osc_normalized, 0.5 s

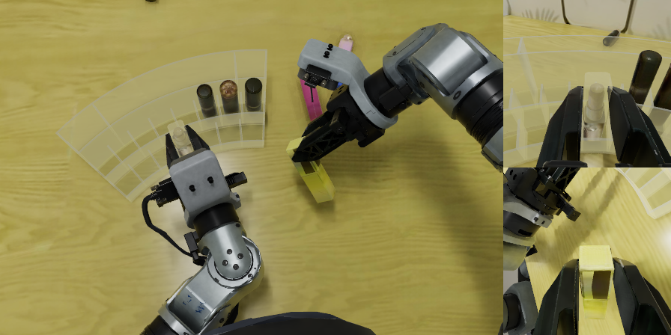R 288 -79 100, -19 73 -66, 63 -42 -65, 21. L 338 57 73, 96 21 -18, 21 -98 0, 18. Camera 119 14 708, 25 -5 -97, -19 -98 0

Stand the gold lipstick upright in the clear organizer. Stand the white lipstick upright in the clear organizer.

[0.000, 0.000, 0.000, 0.000, 0.000, 0.000, 1.00, 0.000, -0.002, 0.000, 0.000, 0.000, 0.000, 1.00]
